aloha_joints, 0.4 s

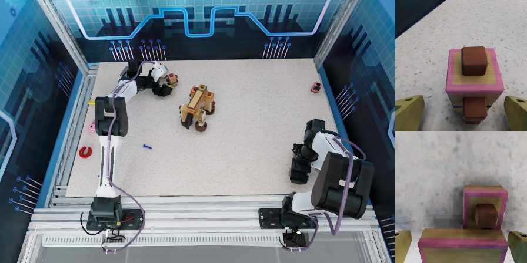R joints -19 79 38 -48 0 87, 187 -367 20, 1 0 -100, -96 27 -1, 92. L joints -4 155 125 -15 48 40, 624 148 24, 42 -77 -48, -88 -47 -3, 75. Camera -165 -2 933, 49 1 -87, -1 -100 -2
[-0.063, 2.706, 2.176, -0.259, 0.839, 0.694, 0.81, -0.333, 1.386, 0.660, -0.829, 0.003, 1.513, 0.98]

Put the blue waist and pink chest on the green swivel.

[-0.074, 2.714, 2.189, -0.289, 0.816, 0.675, 0.81, -0.331, 1.383, 0.648, -0.827, 0.003, 1.516, 0.99]
